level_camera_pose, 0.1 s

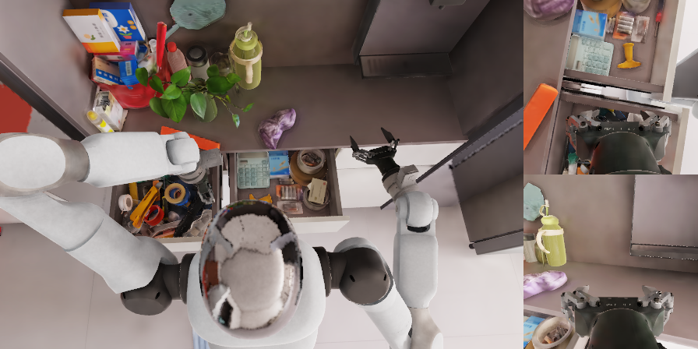R 324 934 485, -26 27 93, 96 0 28, 102. L -165 1018 328, 13 99 4, 22 1 -98, 95. Camera 1036, 0 94 34, 100 0 0
R581733371474527593596500528102 L459755332513599504522501402095

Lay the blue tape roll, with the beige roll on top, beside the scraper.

L451756332514599503523500403097
